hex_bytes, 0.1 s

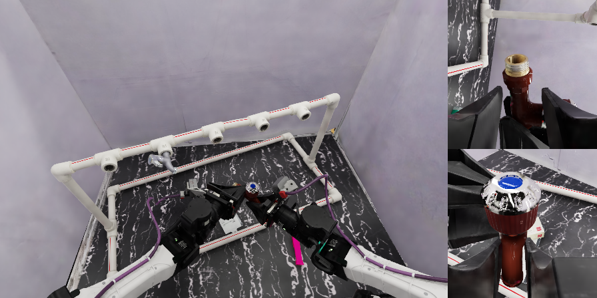R 68 605 336, -72 2 69, 69 5 72, 23. L 35 594 359, 49 18 85, 12 -98 14, 43. Camera 844, -2 74 67, 100 3 0

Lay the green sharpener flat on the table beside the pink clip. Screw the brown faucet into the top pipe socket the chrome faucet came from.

800800800800800800FE58188097577FA81D80383F
